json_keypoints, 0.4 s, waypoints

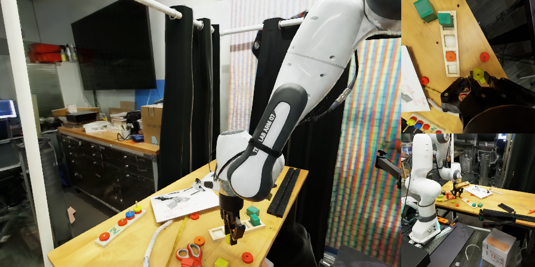R 446 59 72, 2 -2 -100, -90 44 -2, 35. Camera 118 473 539, 72 -65 -24, -68 -73 -3
{"arm": {"points": [444.3, 61.1, 191.6, 471.1, 46.5, 72.3, 421.5, 70.7, 70.9]}}

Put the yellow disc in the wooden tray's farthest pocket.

{"arm": {"points": [515.0, 29.3, 193.7, 524.3, 24.8, 73.7, 505.3, 33.6, 73.8]}}
